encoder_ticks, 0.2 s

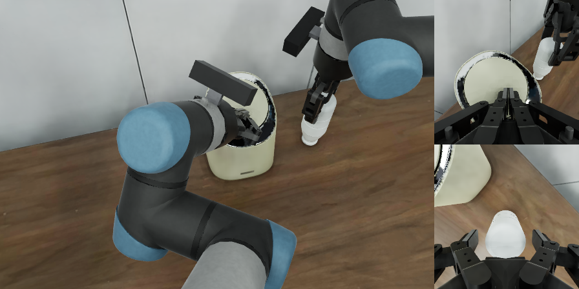R joints -191 -73 92 -109 -89 -53, 612 -229 127, 0 1 -100, 67 -74 -1, 74. L joints -216 -75 112 -172 -98 8, 595 -67 166, 47 -53 -70, -75 -67 0, 1. Camera 191 76 780, 50 -13 -86, -25 -97 0
-124,1221,3091,809,1032,1446,74,-414,1199,3320,94,930,2143,1

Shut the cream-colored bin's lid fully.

-124,1221,3091,809,1032,1446,74,-414,1206,3325,83,931,2143,0
